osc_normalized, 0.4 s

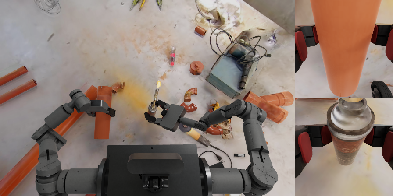R 480 14 157, 44 69 -57, 85 -53 1, 46. L 445 353 159, 6 -11 -99, -9 -99 10, 101. Camera 18 15 1502, 38 1 -92, 0 -100 -1

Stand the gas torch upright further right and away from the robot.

[0.469, -0.471, -0.020, -0.004, 0.003, -0.363, 0.33, 0.282, -0.169, 0.201, -0.061, -0.267, -0.438, -0.25]
